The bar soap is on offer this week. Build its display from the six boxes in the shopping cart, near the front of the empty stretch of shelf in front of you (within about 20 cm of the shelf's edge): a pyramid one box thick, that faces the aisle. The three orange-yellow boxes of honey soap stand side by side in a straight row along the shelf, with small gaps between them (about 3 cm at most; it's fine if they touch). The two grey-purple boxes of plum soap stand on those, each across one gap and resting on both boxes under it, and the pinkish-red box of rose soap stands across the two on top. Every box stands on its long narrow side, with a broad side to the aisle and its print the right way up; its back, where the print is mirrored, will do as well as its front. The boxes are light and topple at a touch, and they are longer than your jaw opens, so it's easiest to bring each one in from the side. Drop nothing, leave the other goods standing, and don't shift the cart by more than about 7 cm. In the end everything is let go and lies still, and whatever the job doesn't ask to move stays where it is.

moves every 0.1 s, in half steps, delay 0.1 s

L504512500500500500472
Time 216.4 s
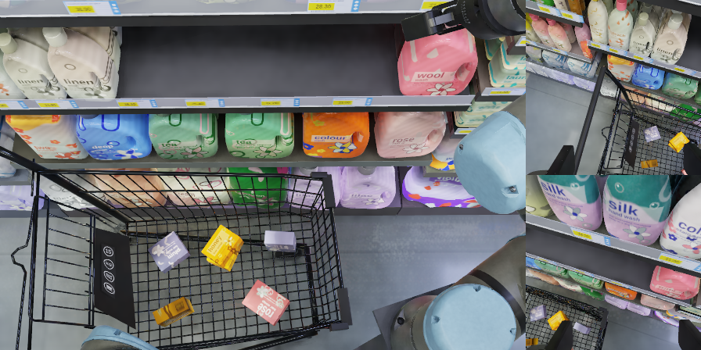C569 R549664371483587547594501533087 L374665312486588546594497534087

L510524503500500500472
L522558503500498500473
L530580506498498500487
L544616507496490496500
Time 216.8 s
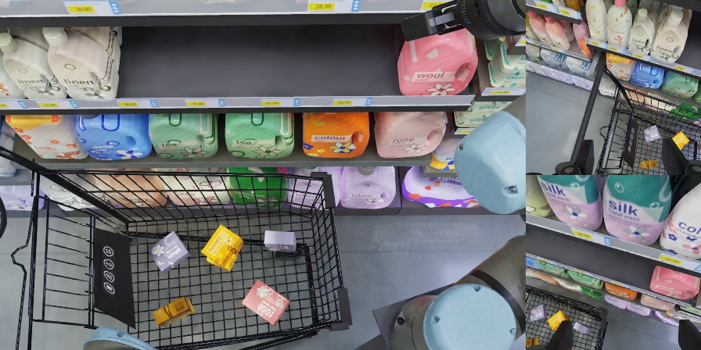C569 R549664371483587547594501533087 L377674313486588545594497535059

L550630507492482494500
L556644507491472489500
L554644507489466489500
L554646507487462487500
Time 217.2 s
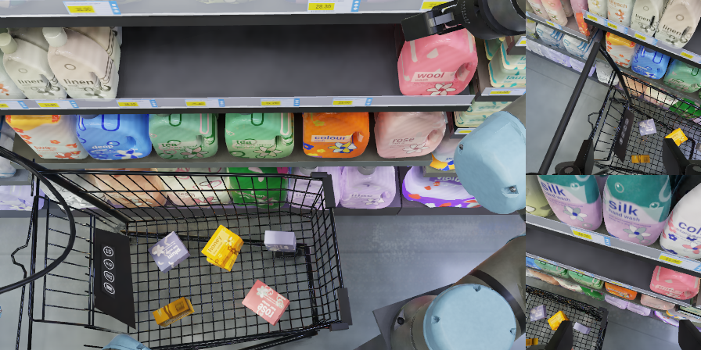C569 R549664371483587547594501533087 L386698314484591538587495549059

L554646505487462489500
L554646505487462489500
L554646503489460491500
L554646503489460491500
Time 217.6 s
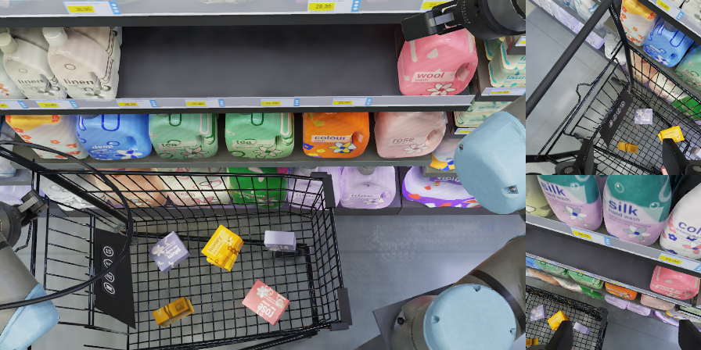C569 R549664371483587547594501533087 L396725315483595527572494569059

L554648503488460493500
L552648503488460493500
L552648501488460495500
L552646499490460495500
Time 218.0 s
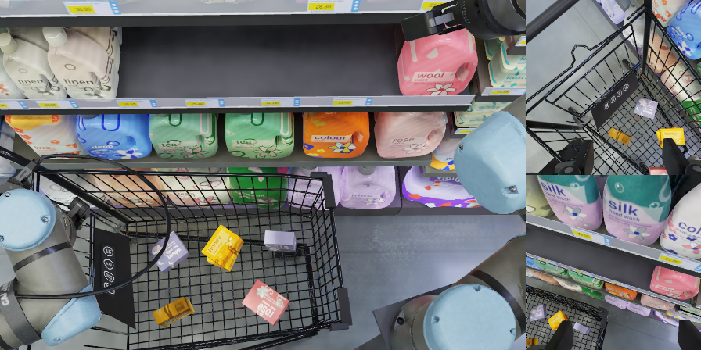C569 R549664371483587547594501533087 L405751316481597515552497585059

L552646499490460497500
L550646499490460497500
L548646499488460499500
L548646497490460499500
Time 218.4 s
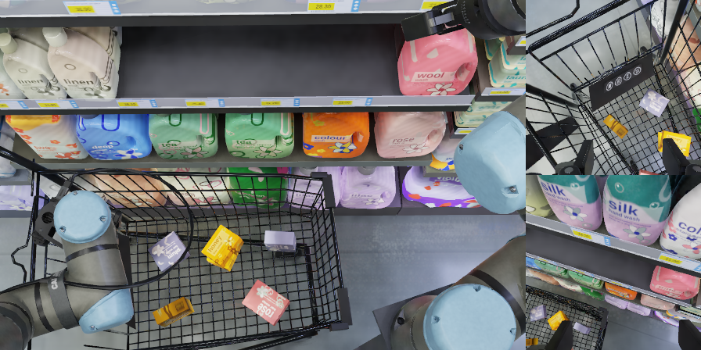C569 R549664371483587547594501533087 L415781315480598503526503596059

L546646499490460501500
L544646497490460503500
L544646499490460503500
L542648497492460505500
